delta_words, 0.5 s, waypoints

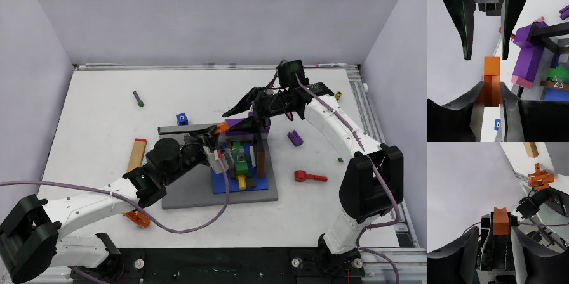R 46 698 491, -88 47 8, 37 77 -51, 39. L 2 709 460, 75 8 66, 37 77 -52, 18. Camera 954, 0 86 52, 100 0 0

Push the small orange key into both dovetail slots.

R left 2 down 13 away 3 tipnear 1 cw 1 tipright 1 open 1 L right 0 close 18
